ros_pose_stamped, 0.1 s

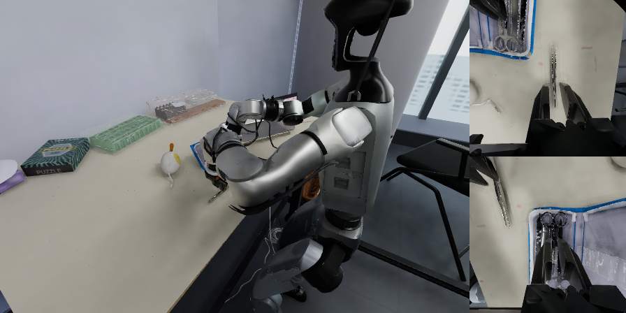R 331 27 26, 11 40 -91, 96 -28 -1, 10. L 267 141 27, 10 -26 -96, -98 12 -13, 17. Camera -26 552 442, 44 -73 -53, -86 -52 0
right_pose: {position: {x: 0.3309, y: 0.0275, z: 0.0257}, orientation: {x: -0.784, y: -0.583, z: -0.168, w: 0.133}}
right_gripper: {position: 0.0097}
left_pose: {position: {x: 0.2666, y: 0.1414, z: 0.0272}, orientation: {x: 0.652, y: -0.745, z: 0.131, w: 0.050}}
left_gripper: {position: 0.0166}

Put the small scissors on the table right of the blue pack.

right_pose: {position: {x: 0.3307, y: 0.0263, z: 0.0167}, orientation: {x: -0.786, y: -0.580, z: -0.168, w: 0.133}}
right_gripper: {position: 0.0093}
left_pose: {position: {x: 0.2666, y: 0.1397, z: 0.0573}, orientation: {x: 0.653, y: -0.743, z: 0.134, w: 0.058}}
left_gripper: {position: 0.0162}
